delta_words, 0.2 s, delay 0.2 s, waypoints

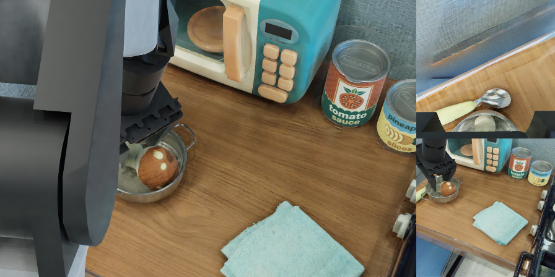R -81 598 422, -25 93 29, 79 2 62, 38. Camera 624, 0 81 59, 100 0 0

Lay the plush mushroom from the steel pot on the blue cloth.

R right 2 down 5 near 3 cw 1 tipright 1 open 2
